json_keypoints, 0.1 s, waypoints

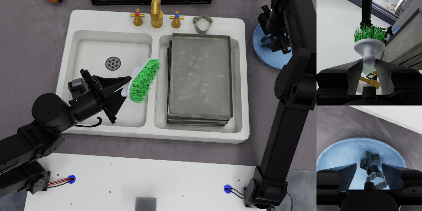R 499 -373 32, 9 -21 -97, 94 33 1, 55. L 233 54 216, 56 -83 4, -36 -28 -89, 23. Camera -14 -32 816, 31 2 -95, 7 -100 1
{"right": {"points": [488.7, -348.2, 148.4, 463.9, -385.8, 31.1, 534.3, -360.8, 32.0]}, "left": {"points": [166.1, 153.5, 211.0, 225.3, 47.9, 196.8, 240.5, 60.0, 234.8]}}

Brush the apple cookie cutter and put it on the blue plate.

{"right": {"points": [487.4, -345.5, 164.8, 460.6, -384.6, 48.5, 530.5, -360.1, 47.8]}, "left": {"points": [167.2, 154.5, 210.5, 229.4, 51.5, 207.2, 236.6, 57.2, 224.9]}}
